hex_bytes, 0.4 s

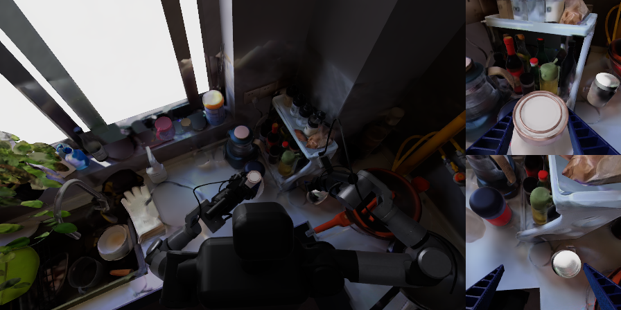R 326 1041 455, -19 81 56, 94 -1 35, 103. L 69 1091 481, 67 26 70, 72 0 -69, 62. Camera 1352, -2 88 48, 100 2 0

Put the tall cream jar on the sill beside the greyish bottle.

8008008008008008000008DA5BC6598A67FF7BFA07
